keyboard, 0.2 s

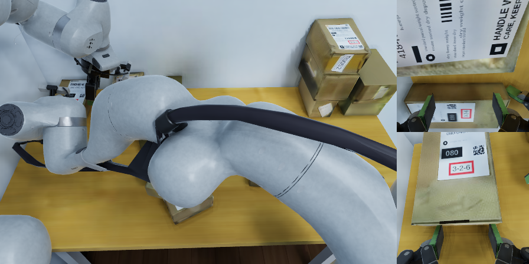R -425 695 615, -9 76 64, 99 10 2, 70. L -348 648 714, -25 97 -2, 6 0 -100, 86. Camera 716, 1 76 65, 100 -1 0

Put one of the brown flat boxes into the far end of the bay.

R> x1
